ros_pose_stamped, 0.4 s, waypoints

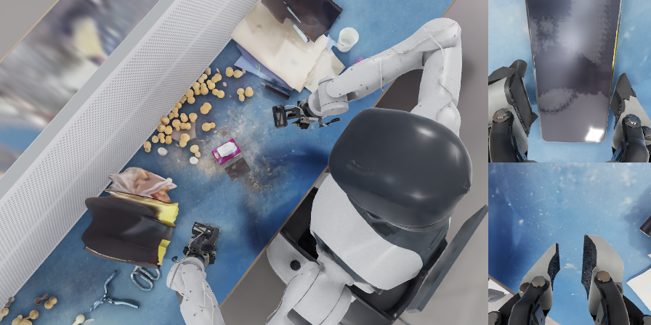R 310 -167 120, 24 25 -94, 71 -70 0, 21. L 288 372 10, 12 -32 -94, -95 -32 -1, 71. Camera 231 215 1411, 9 -12 -99, -79 -62 0
right_pose: {position: {x: 0.3095, y: -0.1674, z: 0.1202}, orientation: {x: -0.909, y: -0.380, z: -0.159, w: 0.068}}
right_gripper: {position: 0.0211}
left_pose: {position: {x: 0.2883, y: 0.3716, z: 0.0100}, orientation: {x: 0.800, y: -0.573, z: 0.147, w: 0.097}}
left_gripper: {position: 0.0711}

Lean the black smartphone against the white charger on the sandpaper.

right_gripper: {position: 0.0216}
left_pose: {position: {x: 0.2882, y: 0.3718, z: 0.0100}, orientation: {x: 0.800, y: -0.573, z: 0.147, w: 0.097}}
left_gripper: {position: 0.0286}
